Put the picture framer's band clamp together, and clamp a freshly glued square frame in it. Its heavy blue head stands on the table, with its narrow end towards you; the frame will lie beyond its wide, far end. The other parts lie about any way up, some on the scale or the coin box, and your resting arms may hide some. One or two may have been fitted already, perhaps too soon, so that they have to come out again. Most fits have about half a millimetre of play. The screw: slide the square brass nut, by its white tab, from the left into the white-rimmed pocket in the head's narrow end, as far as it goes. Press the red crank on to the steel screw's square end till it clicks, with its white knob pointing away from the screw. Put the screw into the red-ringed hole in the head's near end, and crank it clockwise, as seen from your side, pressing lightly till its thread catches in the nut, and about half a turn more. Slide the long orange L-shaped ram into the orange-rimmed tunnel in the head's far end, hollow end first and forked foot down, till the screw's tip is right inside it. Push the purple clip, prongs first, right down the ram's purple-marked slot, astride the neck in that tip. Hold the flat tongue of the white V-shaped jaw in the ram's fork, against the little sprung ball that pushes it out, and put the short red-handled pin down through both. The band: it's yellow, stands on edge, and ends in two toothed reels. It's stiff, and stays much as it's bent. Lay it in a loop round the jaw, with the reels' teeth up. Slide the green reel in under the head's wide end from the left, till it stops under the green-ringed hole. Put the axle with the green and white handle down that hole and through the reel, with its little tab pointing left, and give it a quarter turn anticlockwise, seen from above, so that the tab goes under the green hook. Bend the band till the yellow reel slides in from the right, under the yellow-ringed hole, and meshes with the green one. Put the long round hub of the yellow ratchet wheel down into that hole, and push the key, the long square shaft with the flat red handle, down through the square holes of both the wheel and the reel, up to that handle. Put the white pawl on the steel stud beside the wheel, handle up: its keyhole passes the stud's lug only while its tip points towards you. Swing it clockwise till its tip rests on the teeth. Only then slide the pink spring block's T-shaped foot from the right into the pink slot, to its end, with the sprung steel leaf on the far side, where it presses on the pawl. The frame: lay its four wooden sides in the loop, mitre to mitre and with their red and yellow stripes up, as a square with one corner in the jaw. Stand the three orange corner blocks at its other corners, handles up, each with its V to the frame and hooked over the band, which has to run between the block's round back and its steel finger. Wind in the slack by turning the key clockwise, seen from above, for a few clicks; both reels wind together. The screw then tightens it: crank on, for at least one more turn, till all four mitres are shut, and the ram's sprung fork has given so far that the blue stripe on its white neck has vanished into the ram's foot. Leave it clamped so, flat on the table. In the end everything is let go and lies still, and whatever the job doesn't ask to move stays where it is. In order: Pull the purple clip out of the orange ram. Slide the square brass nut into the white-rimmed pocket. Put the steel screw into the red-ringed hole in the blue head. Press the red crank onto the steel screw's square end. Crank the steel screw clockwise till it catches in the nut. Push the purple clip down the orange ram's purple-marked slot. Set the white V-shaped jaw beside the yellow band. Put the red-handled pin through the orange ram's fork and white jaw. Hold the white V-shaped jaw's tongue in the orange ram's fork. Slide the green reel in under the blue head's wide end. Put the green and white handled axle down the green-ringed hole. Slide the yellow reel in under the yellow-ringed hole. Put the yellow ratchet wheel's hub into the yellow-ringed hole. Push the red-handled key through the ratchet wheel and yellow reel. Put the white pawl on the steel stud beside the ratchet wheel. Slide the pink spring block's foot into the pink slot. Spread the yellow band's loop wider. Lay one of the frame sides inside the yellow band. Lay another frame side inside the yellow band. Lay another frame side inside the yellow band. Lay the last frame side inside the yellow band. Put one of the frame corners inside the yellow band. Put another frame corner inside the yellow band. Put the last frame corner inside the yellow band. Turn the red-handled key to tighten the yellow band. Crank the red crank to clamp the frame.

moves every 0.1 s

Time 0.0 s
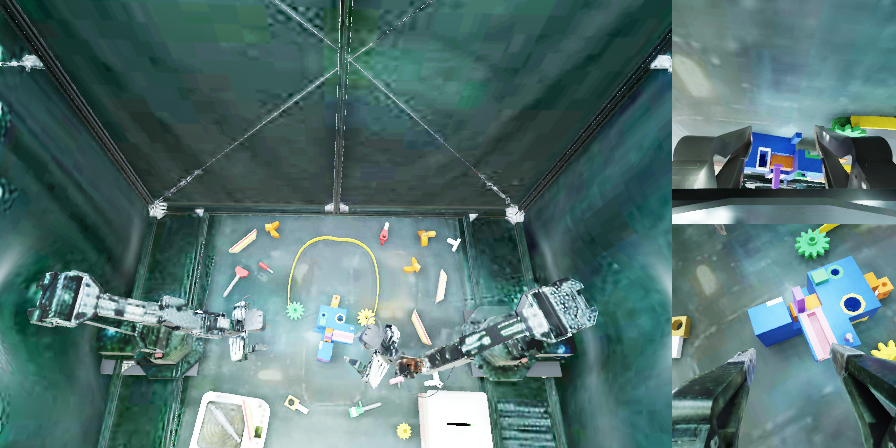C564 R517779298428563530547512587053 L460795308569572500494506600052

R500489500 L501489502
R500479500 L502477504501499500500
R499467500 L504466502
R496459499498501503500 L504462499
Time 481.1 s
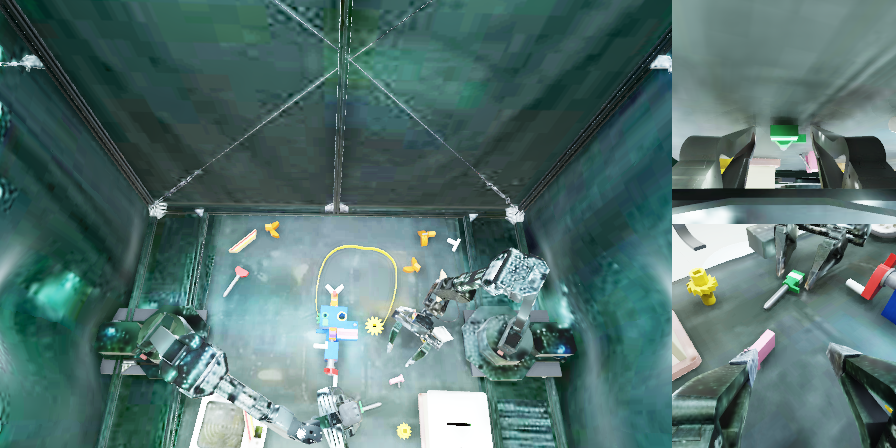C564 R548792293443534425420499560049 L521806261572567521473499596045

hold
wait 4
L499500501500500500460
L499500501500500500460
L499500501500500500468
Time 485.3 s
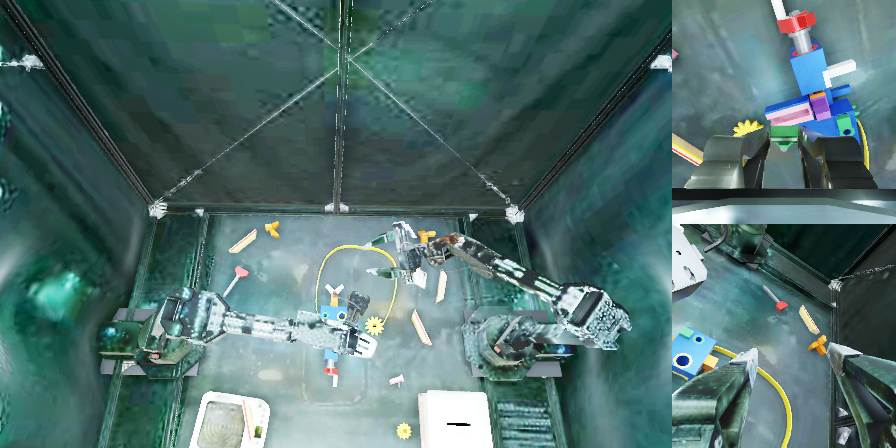C564 R524741346406534497479450584049 L513777303511597521408502539021

R491455532505515509500 L496479508490492501490
R491454530505515509500 L496478507489492502490
R492454527505514509500 L497478506489493501490
R492453523504514509500 L496479507489493502490
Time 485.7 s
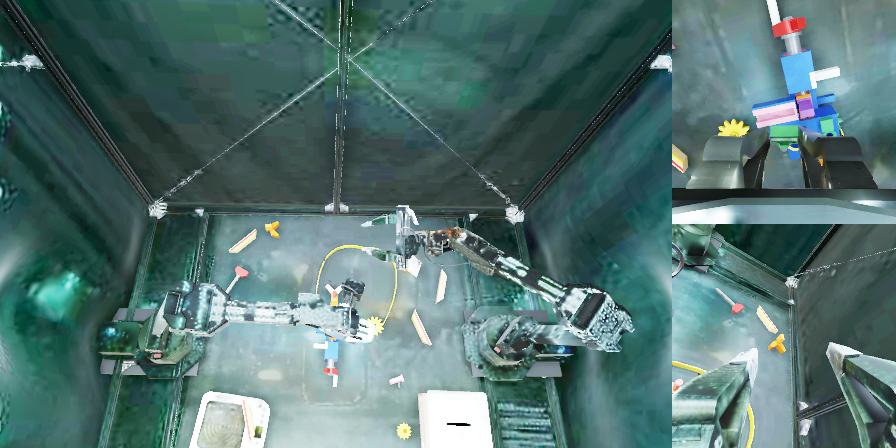C564 R522729357405526517499444583049 L510773306502600507404500528021

R492451522503514510500 L496480507488493502490
R493452520503513510500 L496482506489494502490
R494453518502513510500 L496484507489494502490
R495454515501513510500 L496485505489495502490
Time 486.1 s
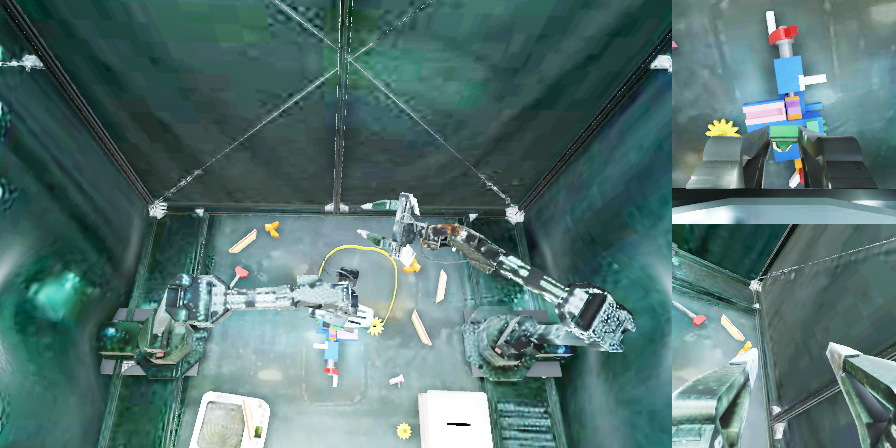C564 R520718364407518532516442580049 L507770309497600493402499520021

R496457513501512510500 L497486505490496501490
R497463509501509509500 L499488504492497500490
R498467507500508508500 L499489503493497500490
R498469505500507507500 L499490502494497501490
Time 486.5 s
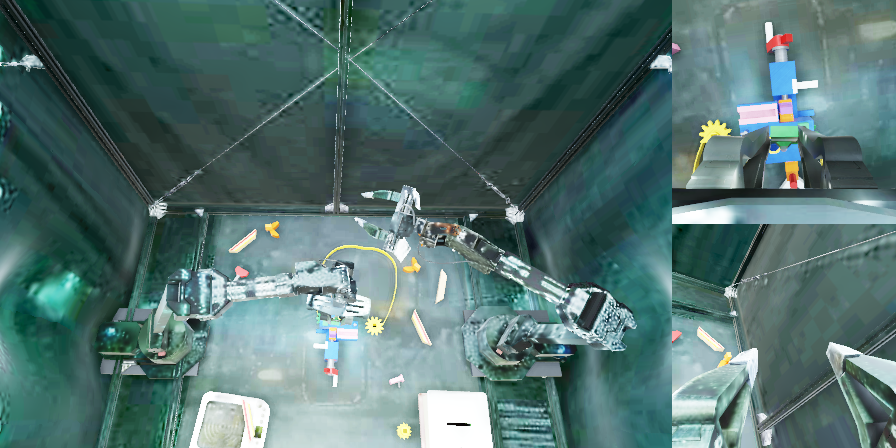C564 R519710367410513542529444578049 L506768311495598482401498515021

R498470504500506507500 L499491502495498500490
R498473503501505507500 L500492502496498500490
R498475503500505506500 L501492501496499500490
R499476503500505506500 L501492501496499500490
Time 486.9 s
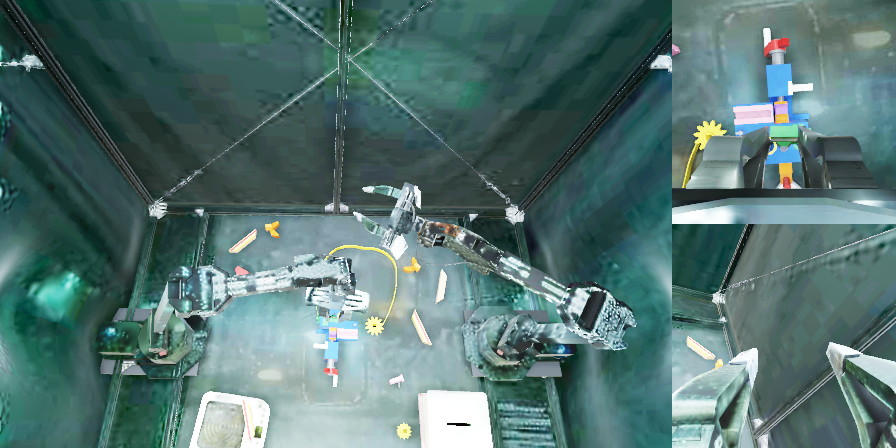C564 R519706368412509547535446577049 L504767313493597476401496513021

R499476502500504506500 L501493501496499500490
R499478503500504506500 L501492501497498499490
R499479502500503505500 L501493500
R499482501501502504500 L502494499
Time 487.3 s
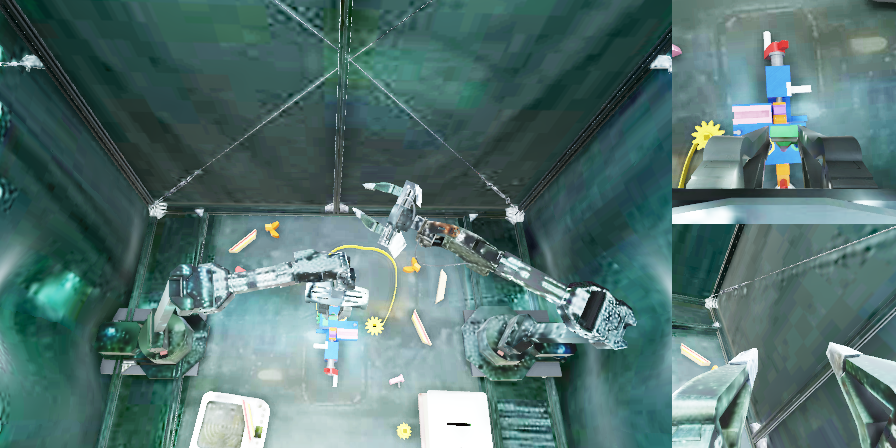C564 R519703368414507550539448576049 L504766314493596472401496512021

R499485500501501503500 L502494498
R499486500501501503500 L502494498
R499486500501501503500 L502494498
R499487500501500503500 L502494498
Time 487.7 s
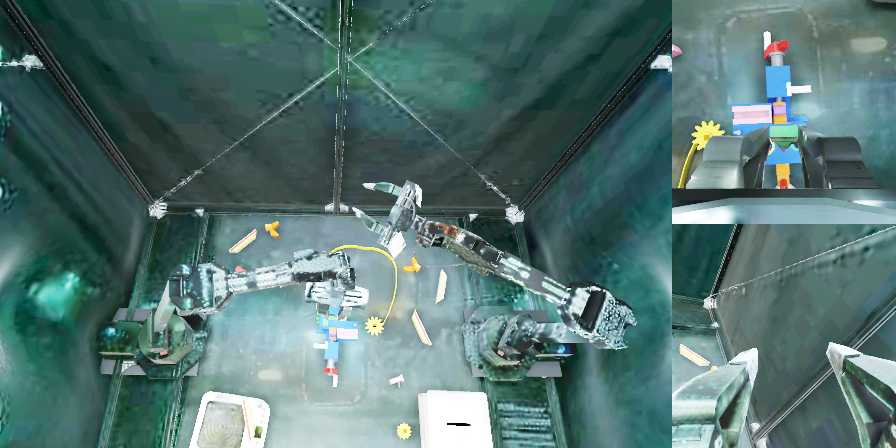C564 R519703368414507551540448575049 L504766314493596472401496512021

R499486500501500503500 L502494498
R499486501501500503500 L502494498
R500487501 L502494498
R500487501501501503500 L502495498
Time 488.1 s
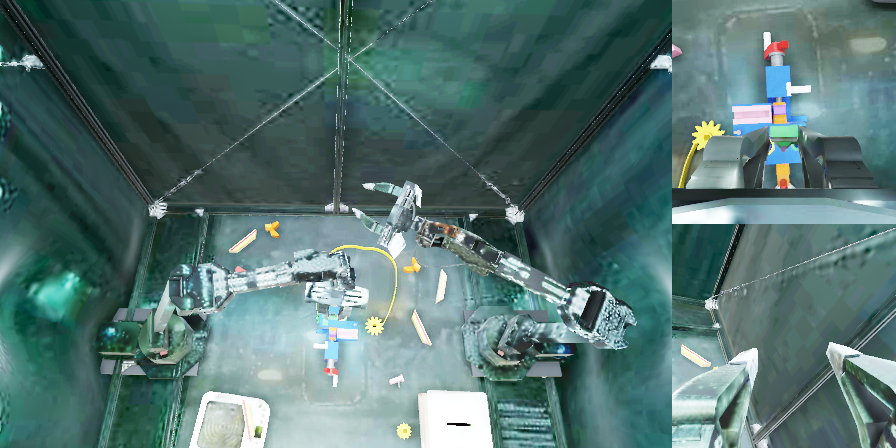C564 R519703368414507550540448576049 L504766314493596472401496512021

R500487502501501503500 L502495498
R500487501 L502495498
R500487501 L502495498
R500487501 L502495498
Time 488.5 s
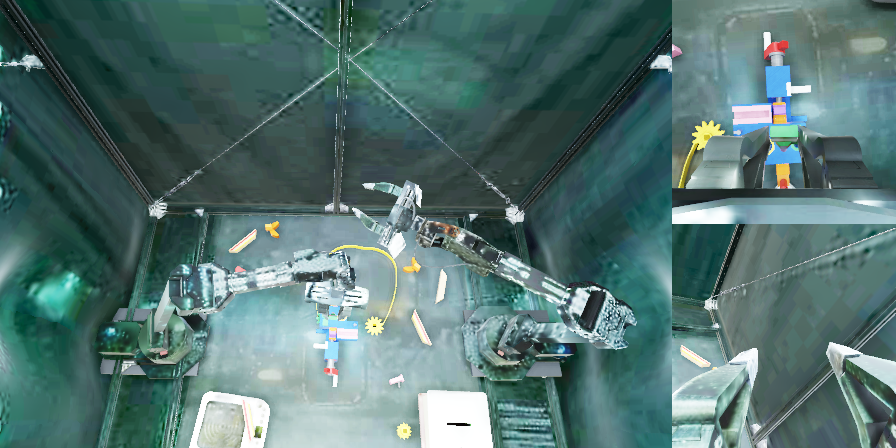C564 R519703368414507550540448576049 L504766314493596472401496512021

R500487501 L502495498
R500487501 L501495498
R500487501 L500497498
R500487501 L500497498
R500487501 L500496498
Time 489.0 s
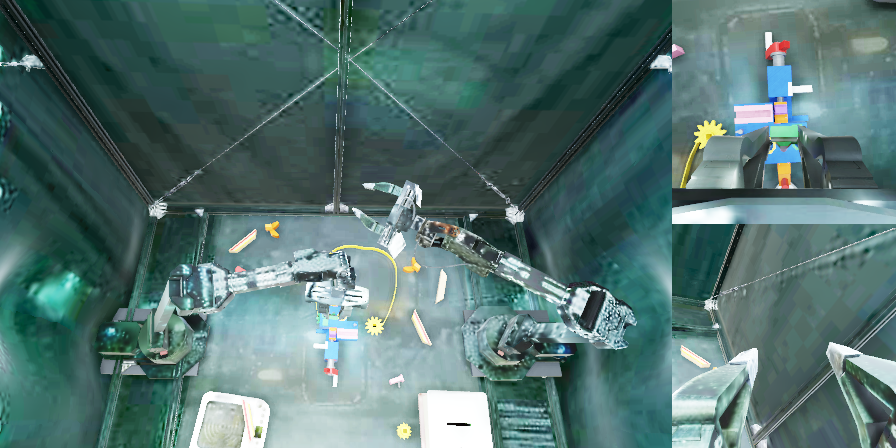C564 R519703368414507550540448576049 L504766314494596472401497511021

R500487501 L500497498
R500490501 L500497498
R500491501 L500497498
R500491501 L500497498
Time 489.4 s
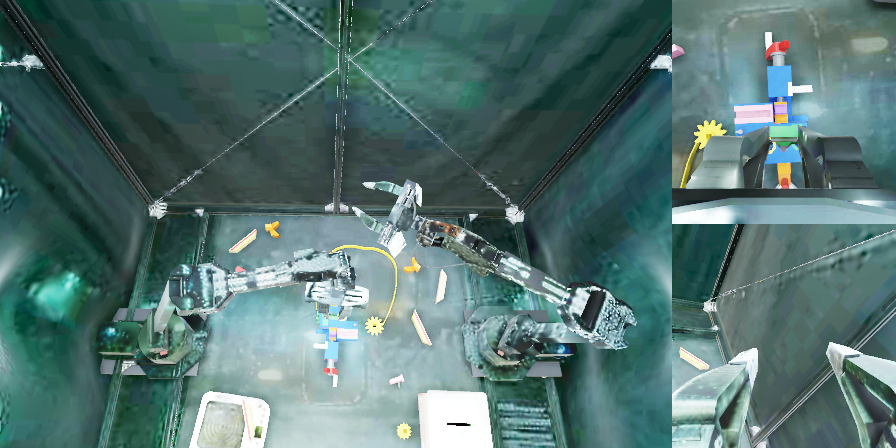C564 R519702368414506550540448575049 L504766314494596472401497511021

R500491501 L500497498
R500491501 L500497498
R500491501 L500497499
R500491501 L500498499
R500491501 L500498499
R500494501
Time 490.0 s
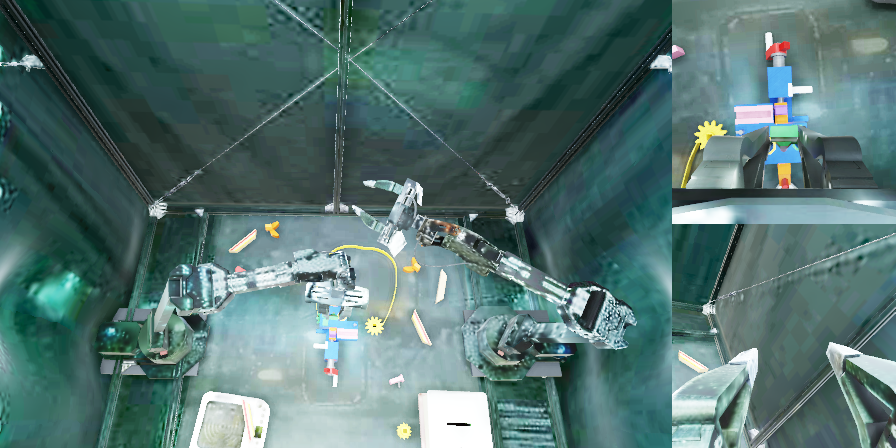C564 R519700368414505550541448575049 L504765313494596472401497511021

R500497501
hold
hold
hold
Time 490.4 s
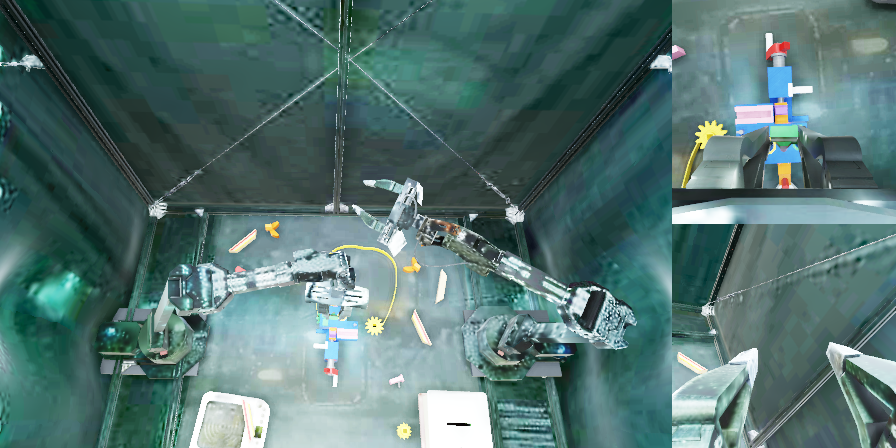C564 R519700368414505551541448575049 L504765313494596472401497511021

hold
hold
R498489501496506504500 L496496505492498502490
R496478501493512508500 L491493512485496503490
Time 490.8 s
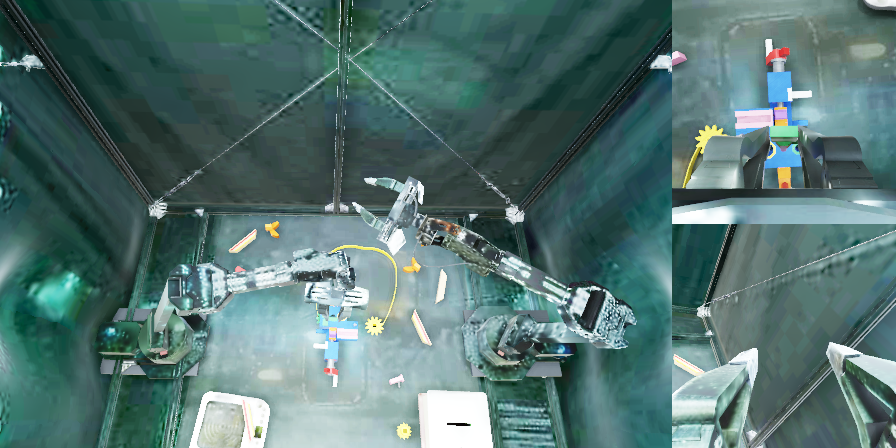C564 R519698369416503555546451574049 L504764312493594467401497511021

R491478496489514510500 L488493520481494503490
R489482492488514510500 L487497526479493503490
R488492487486514509500 L486506522479495502490
R487498484485513508500 L486515517481497500490
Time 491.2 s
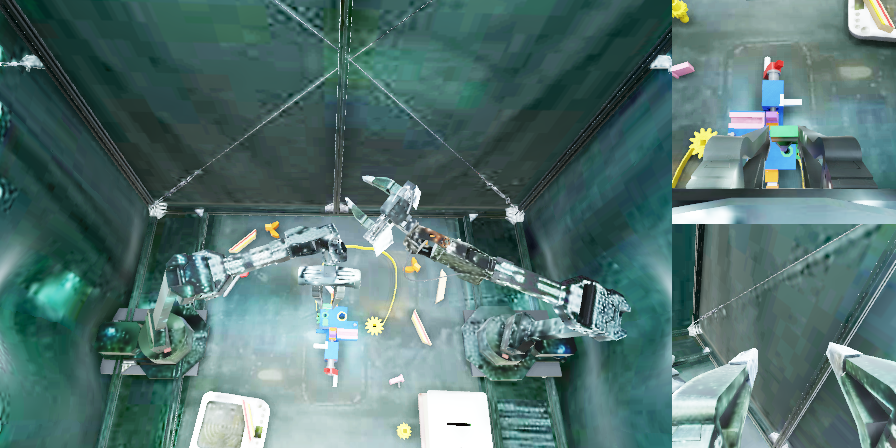C564 R515693366426504568564470571049 L500762320496584446400499506021

R485508477484512506500 L490526510487498501490
R484515472483511504500 L495533505493498501490
R485521468484510502500 L498526502496499502490
R486523467485508501500 L498518500497500502490
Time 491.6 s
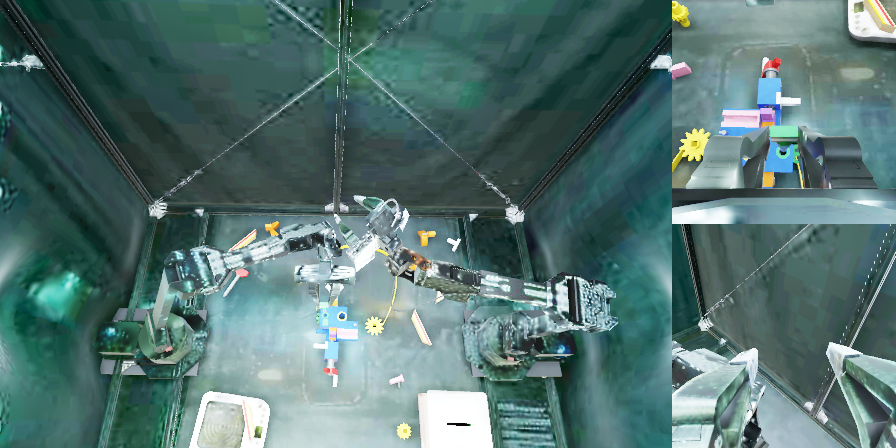C564 R510698357435516575574487566049 L498767321498580440400501505021

R488521471487507501500 L498512500498500503490
R490523472489507500500 L498511501498499503490
R491524471490506499500 L498510501499499503490
R491525469491506498500 L498510501
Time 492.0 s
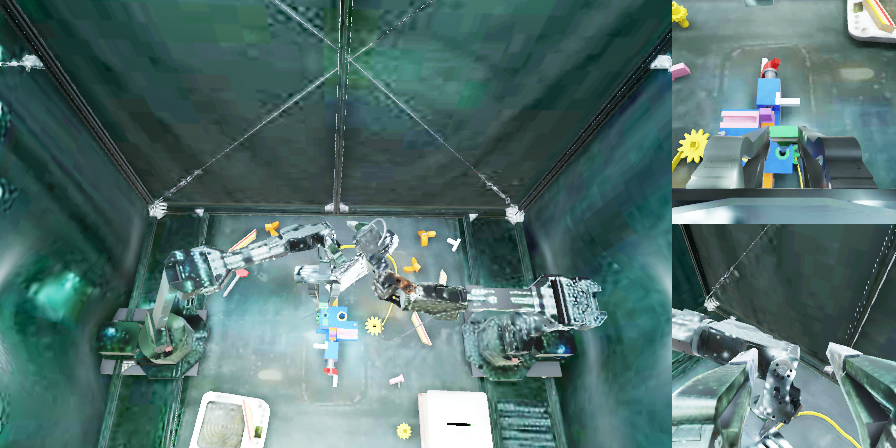C564 R507706348441526576578496562049 L498768321498580440400501505021

R494516478494503499500 L498511501498500503490
R496516479495503499500 L498510501498500503490
R496519478494504499500 L498510501498499502490
R495525471493505498500 L498510501498499502490
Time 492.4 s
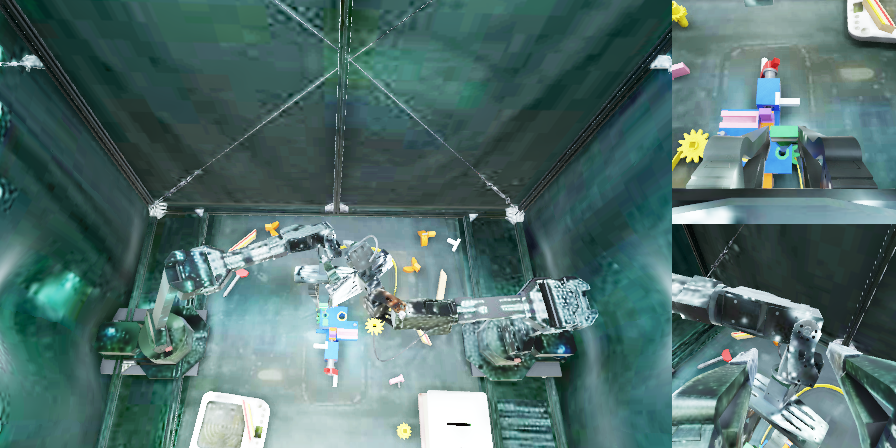C564 R504716339446536576582500558049 L498768321498580440400501505021

R496516478496503499500 L498510501498499503490
R497518479497503498500 L499509501
R498521478496504498500 L499508501
R498526472495504497500 L499508501
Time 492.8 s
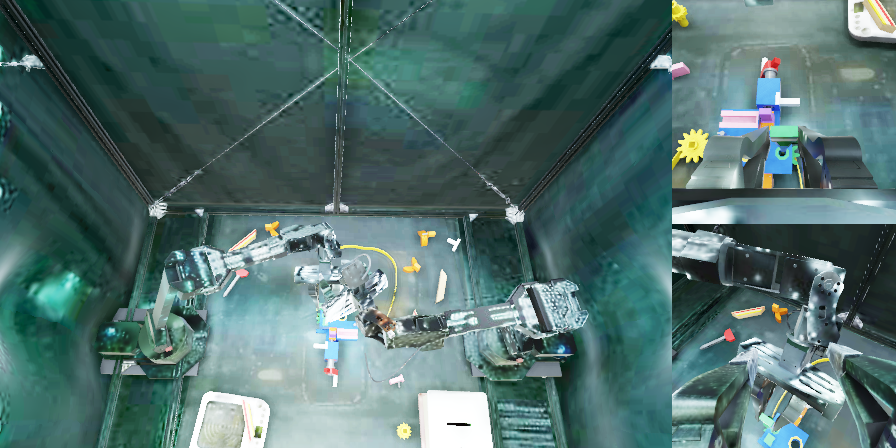C564 R503724331451543576585501553049 L498768321498580440400501505021

R498517479497502498500 L499508501
R499518480497503499500 L499508501
R500522480497504499500 L499508501
R500528475497505498500 L499508501
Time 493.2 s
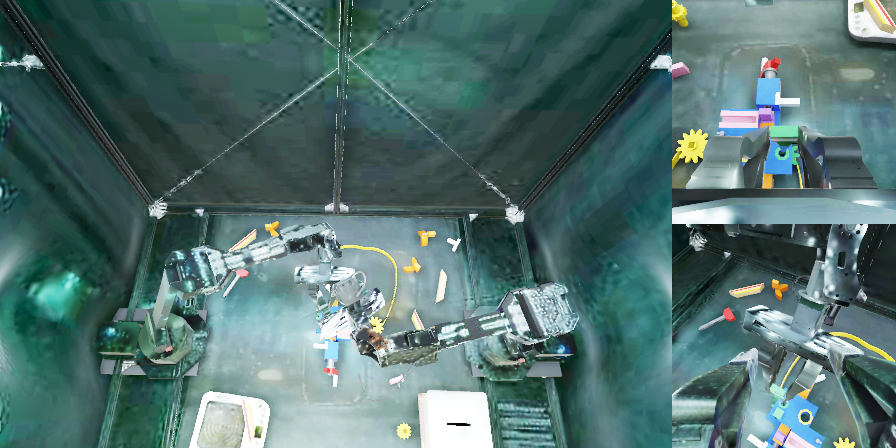C564 R503733323456549576587501549049 L498769321497580440400500505021

R500519482498503498500 L499507502
R501520483498503498500 L498505502
R501523483498504499500 L498503502
R502531480498505498500 L499503501
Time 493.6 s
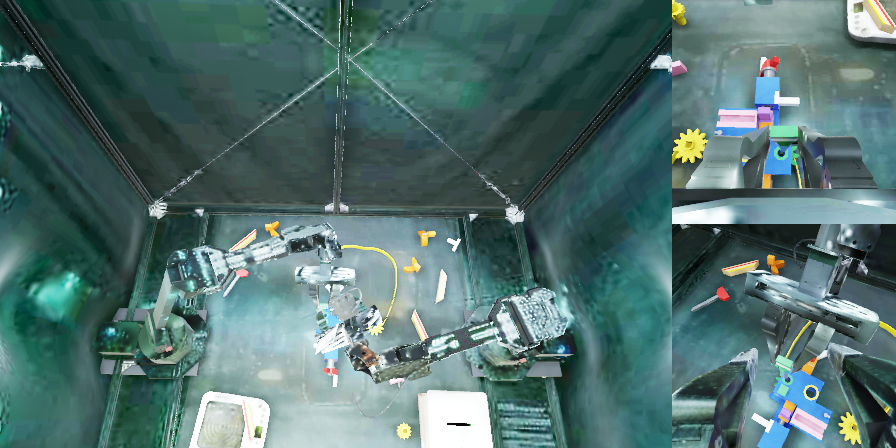C564 R503743316462554575589501545049 L498770321497579439400499505021

R501520484499503499500 L499502501
R502522489499503499500 L499503501
R503528490499505499500 L499503502
R504536489498506498500 L499503502
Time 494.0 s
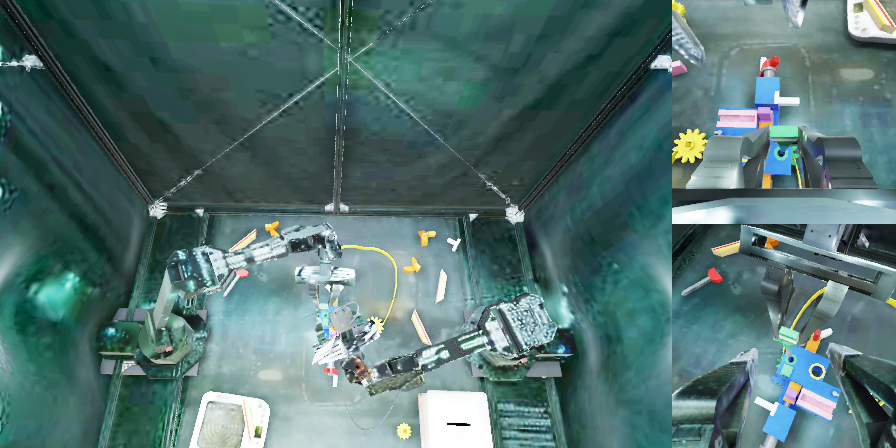C564 R503753312467557575592501540049 L498770321497579439400499505021

R504526492500504498500 L498502502
R504526496 L498502502
R504529500 L498502502
R503530501 L499502501
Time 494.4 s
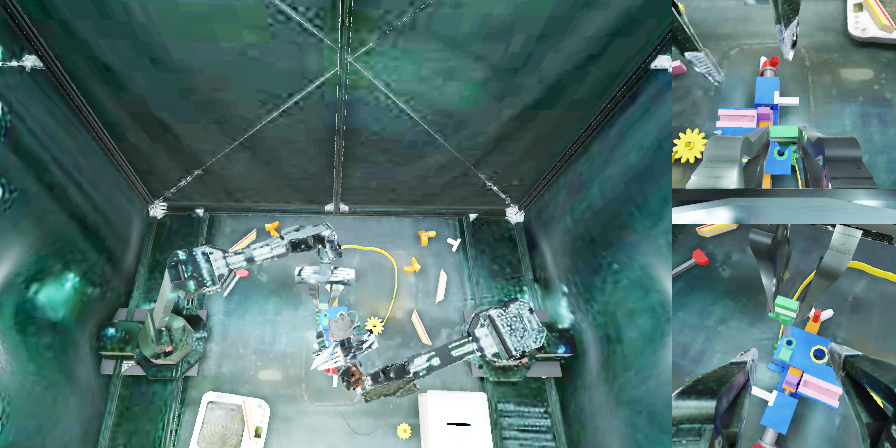C564 R504763310470558576593500536049 L498770321497579439400499504021

R502525500 L499502501
R502515500 L499502501
R501512500 L499502501
R501511501 L499502501
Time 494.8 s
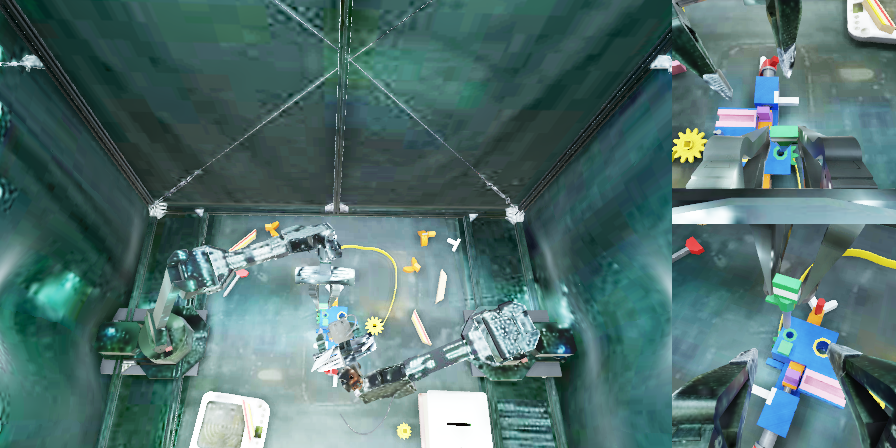C564 R504769310471558576593500536049 L498770321497579439400499504021

R502511501 L499502501
R502510501
R502508501
R502507501
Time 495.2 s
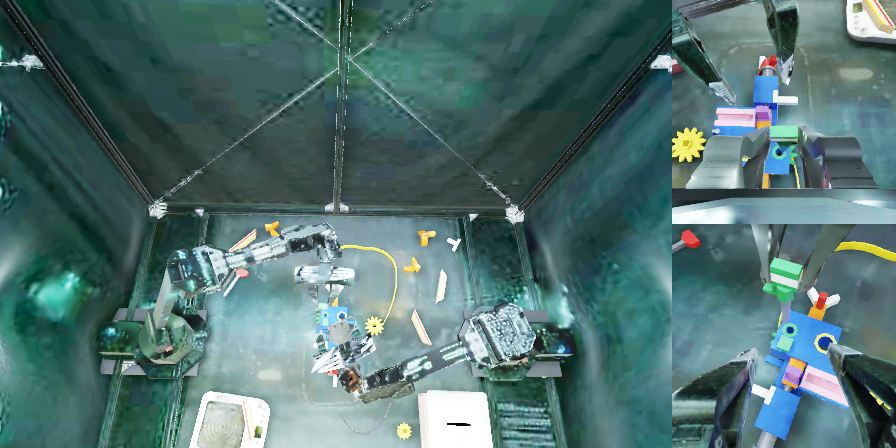C564 R504773310471558576593500536049 L498770321496579439400499504021

R502507501
R502507501
R502505501
R502502501
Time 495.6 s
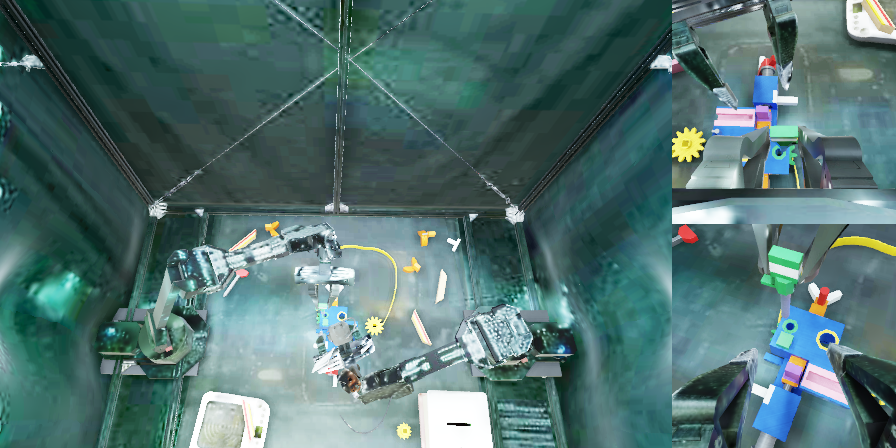C564 R504776310471558576593500536049 L498770321496579439400499504021

R502499501
R502498501
R501498501
R501498500
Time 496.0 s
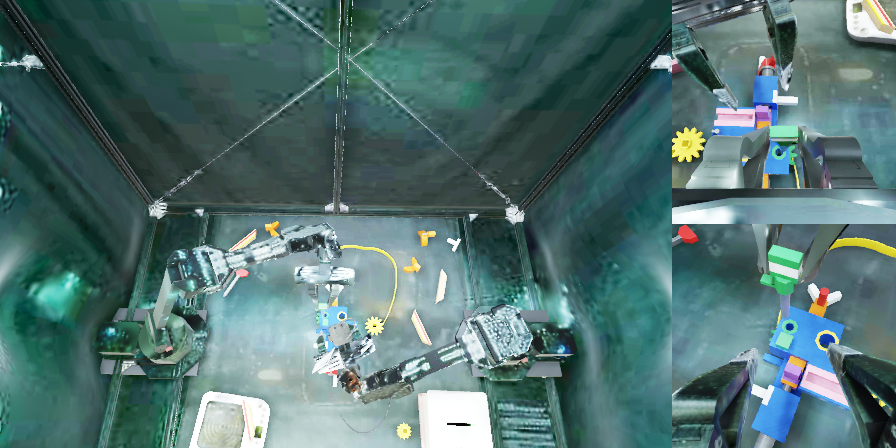C564 R504777310470558576593499537049 L498770321496579439400499504021

R501498500
R502498500
R502498500
R501498500
R500497501
R500497501
R501498501
R501498501
R501498501 L501502500500501500490
R500497501 L502505500500502499490
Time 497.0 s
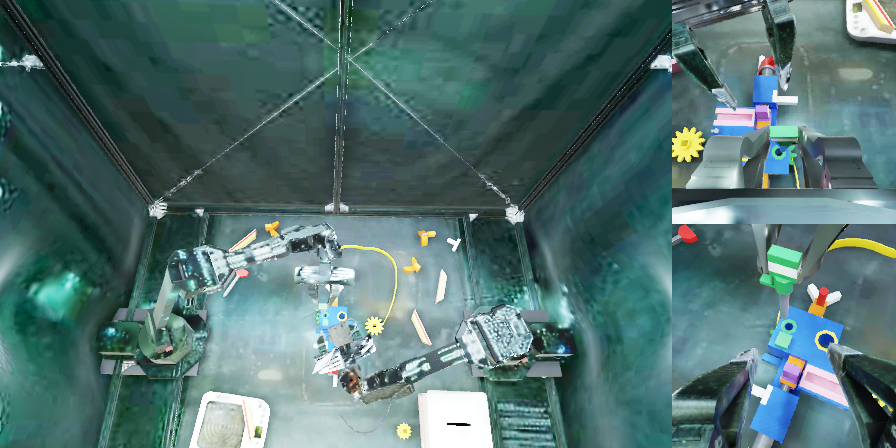C564 R504777310470557576593499537049 L498771321496579439400498505021

R500497501 L503506500
R500498500 L504506500
R500498500 L504507499500502499490
R500497500 L503506499500503499490
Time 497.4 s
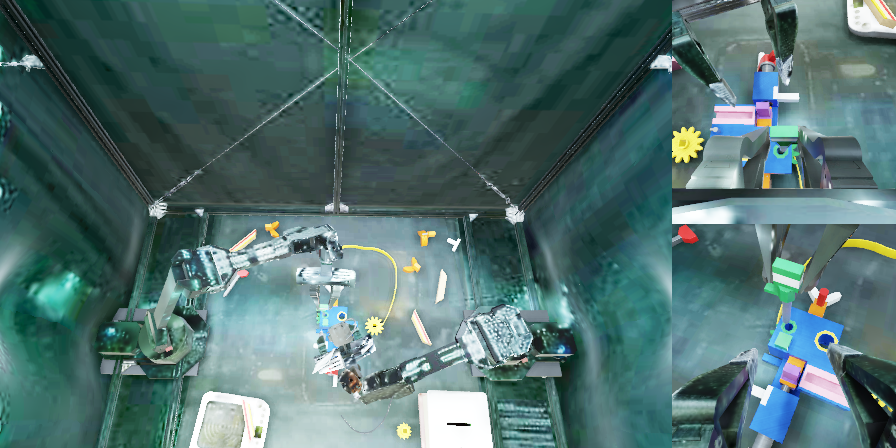C564 R504777310470557576593499537049 L498774321495578438400499506021

R500497500 L503503499
R500498500 L503499498
R500498500 L503497498
L502498498
L502497498
L502497498
L502497498
L502497498
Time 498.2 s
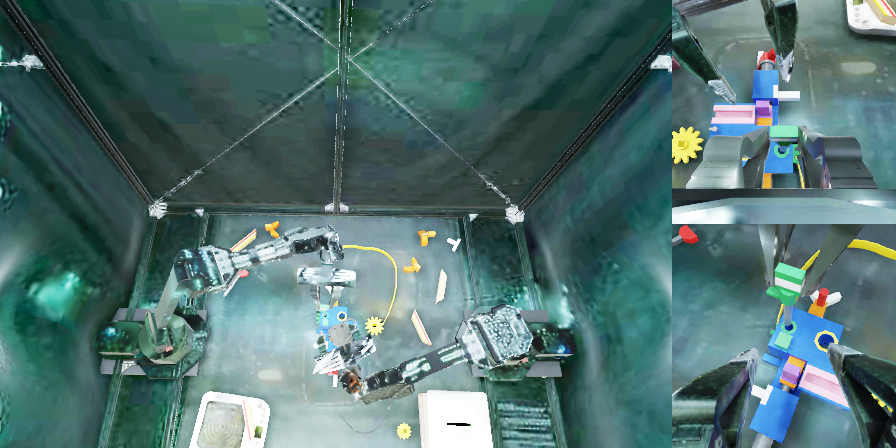C564 R504777310470557576593499537049 L499775322495578438400499507021

R500498501 L502497499
R500498500 L501498498
L501499498
L501499498
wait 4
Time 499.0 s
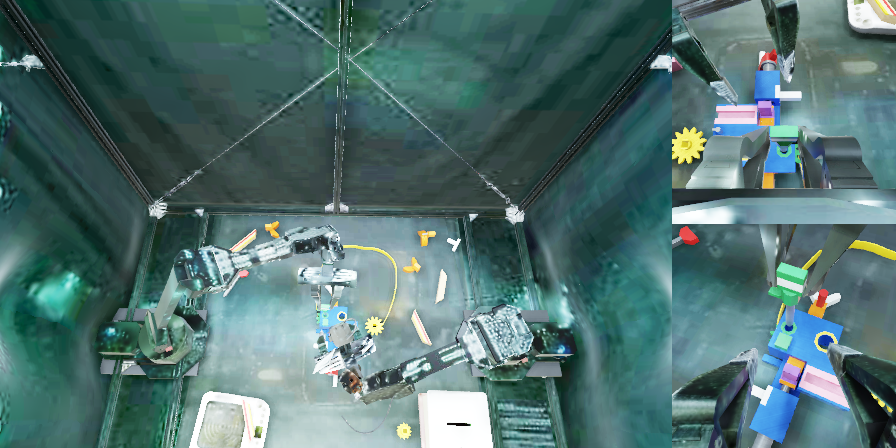C564 R504776310470557576593499537049 L499774322495579438400500507021

hold
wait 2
L499503500
L499505499
L500507500
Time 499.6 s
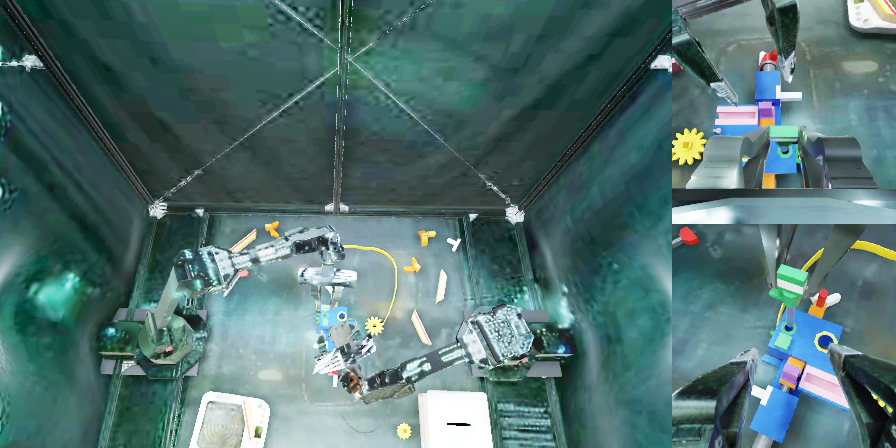C564 R504776310470557576593499537049 L499774321495579439400500508021

L499509499
L498510499
L498510499
L498510499
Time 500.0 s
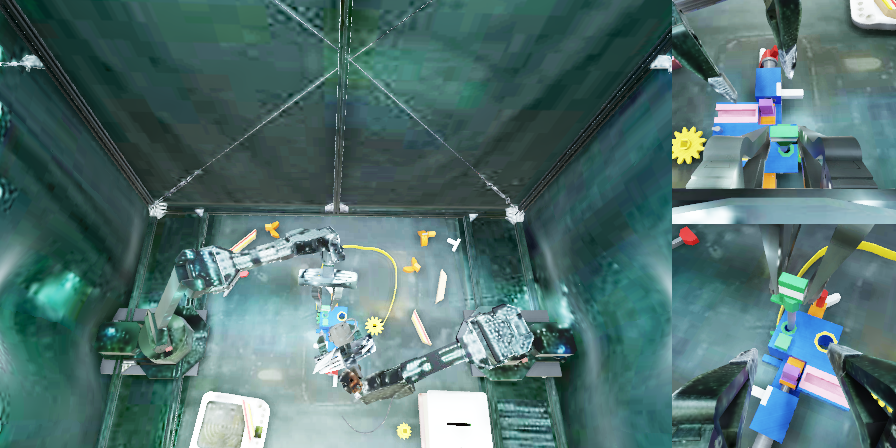C564 R504776310470557576593499537049 L499776321496579439400500508021

L498511499
L498509499
L499507499
L499505499
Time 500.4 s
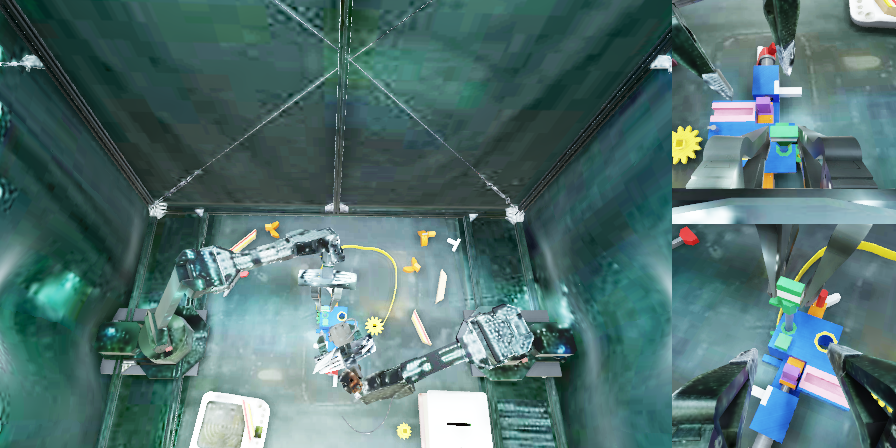C564 R504776310470557576593499537049 L499778321495579439400500508021

L499504499
L500504499
L500503499
hold
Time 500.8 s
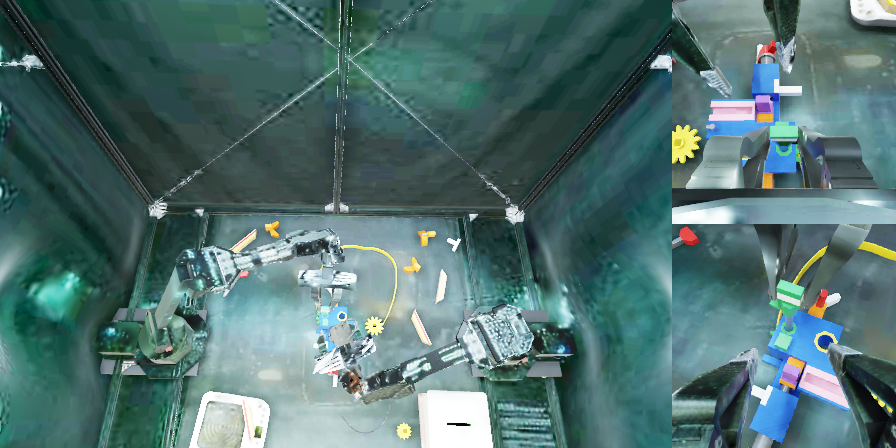C564 R504776310470557576593499537049 L499779321495579439400500508021

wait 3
L499504499
L500508499
L500511499
L500513500
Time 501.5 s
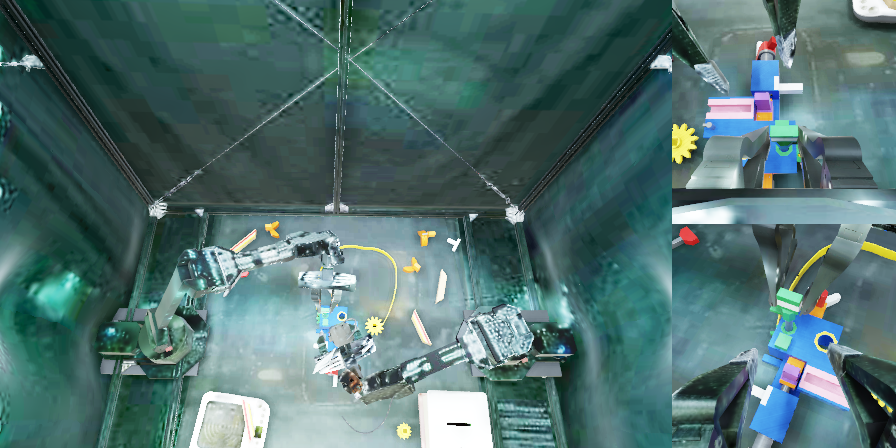C564 R504776310470557576593499537049 L499781321495579438400500508021

L499513500
L500513500
L500513500
L500513500
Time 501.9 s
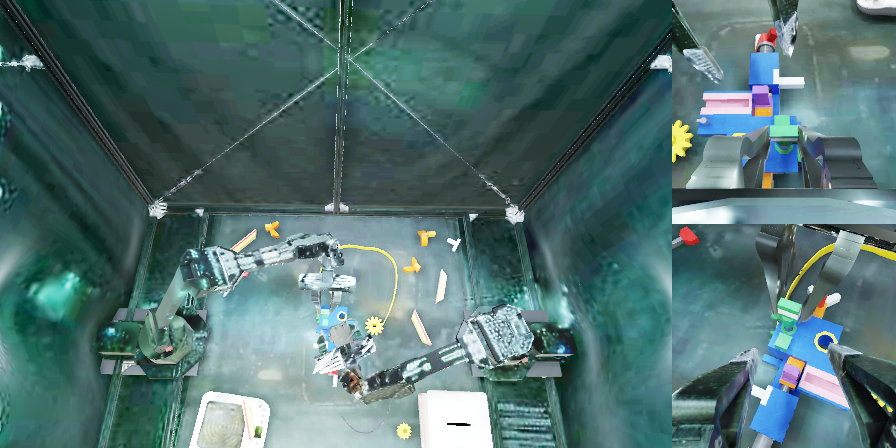C564 R504776310470557576593499537049 L499785321495579438400500508021

L500510499
L499509499
L499509499
L499508499
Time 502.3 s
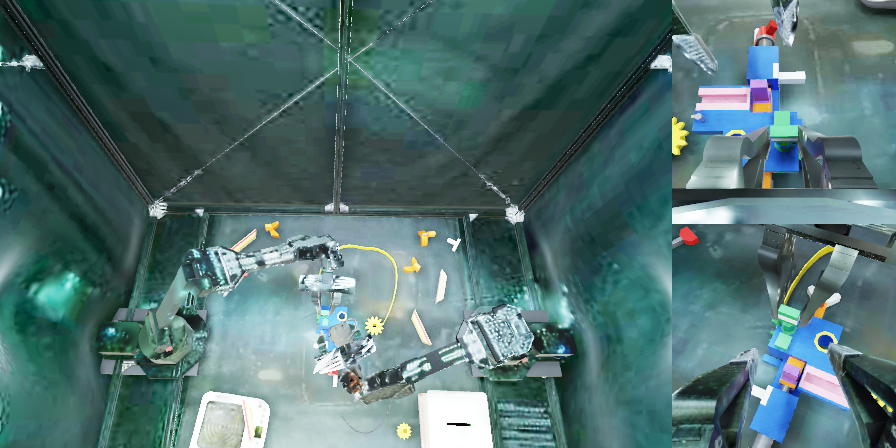C564 R504776310470557576593499537049 L499788321495579438400500508021

L499506499
L500504499
L499502499
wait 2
L500500500500492501490
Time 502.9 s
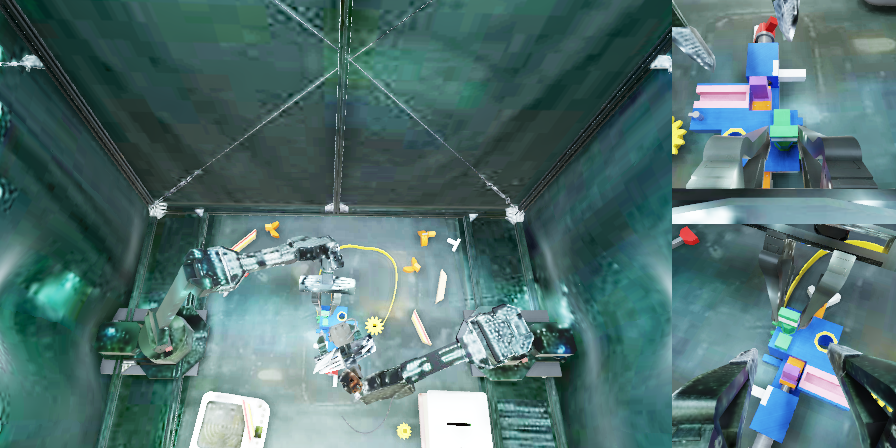C564 R504776310470557576593499537049 L499789321495579438400500507021

L501499500500485501490
L501499500500480500490
L501500501500479500490
L501499501501478500490
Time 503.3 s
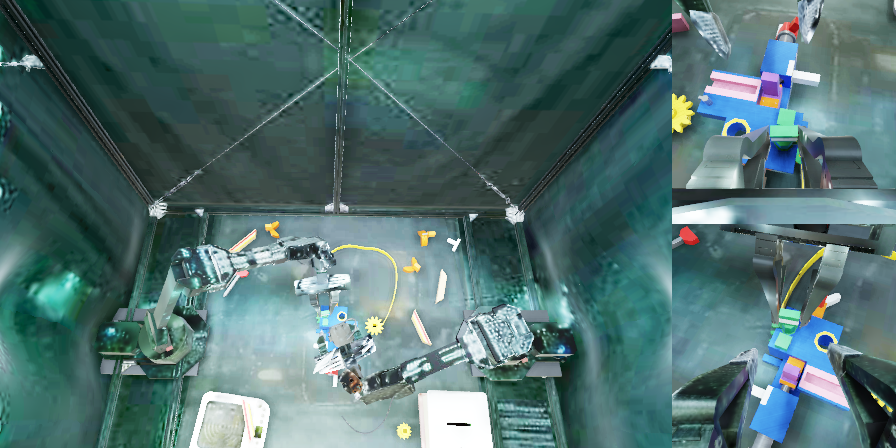C564 R504776310470557576593499537049 L499789321510578438401499484021

L501499502501478500490
L501500502501478500490
L501499502500478500490
L500500503500477500490
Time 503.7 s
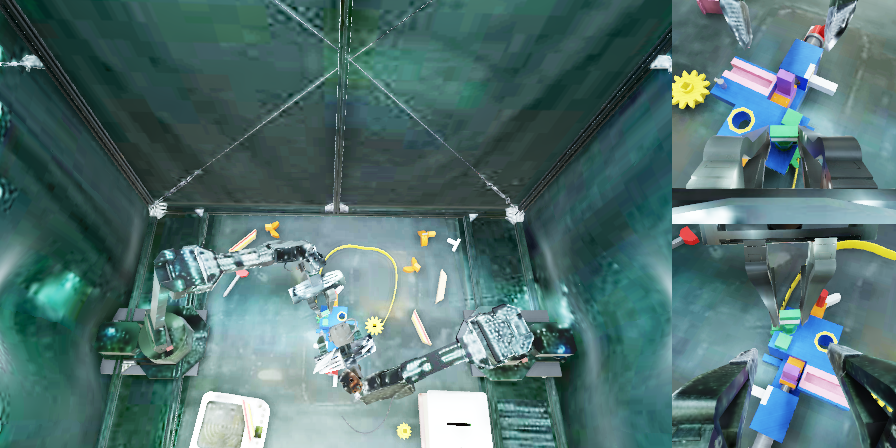C564 R504776310470557576593499537049 L500789321525579444409499459021

L500500503500477500490
L500500503501478500490
L500500503501478500490
L500500504501478500490
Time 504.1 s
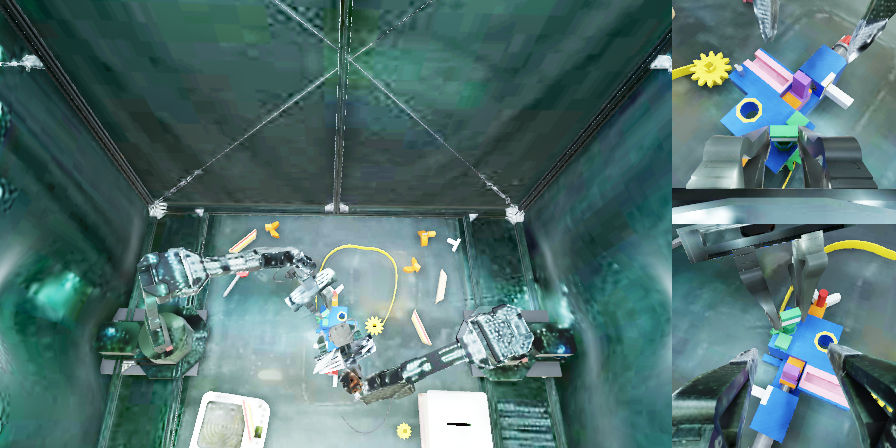C564 R504776310470557576593499537049 L500789322539579452423499436021

L500500504501478500490
L500500505500478500490
L499500505500478500490
L499500505500477500490
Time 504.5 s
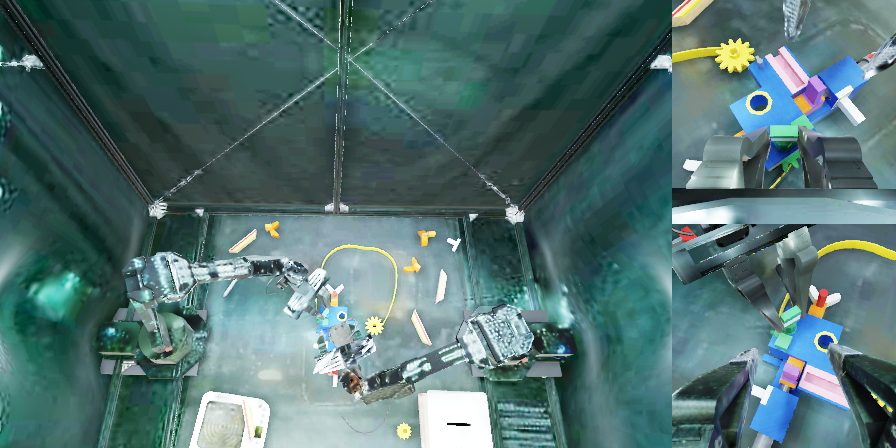C564 R504776310470557576593499537049 L500789322550579464443499418021

L499500506501477499490
L498500506501477500490
L498501505501478500490
L498500506501478500490
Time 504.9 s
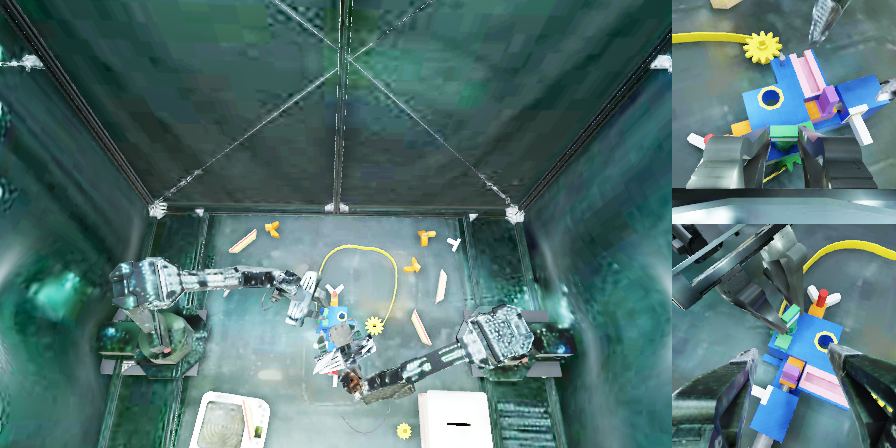C564 R504776310470557576593499537049 L500789322558579479467499405021

L498500506501479500490
L497500506501479500490
L497500506502479500490
L497500505502487500490
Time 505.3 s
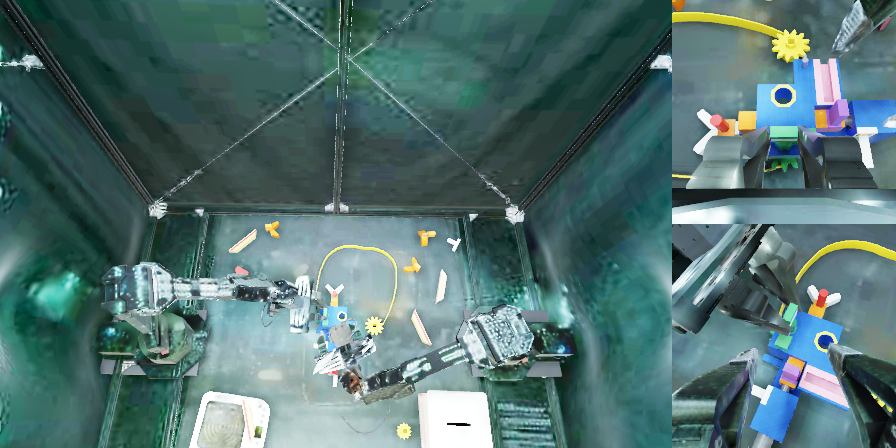C564 R504776310470557576593499537049 L500789322561579495493499400021

L497500505503495500490
L498500505
L498500506
L498500506
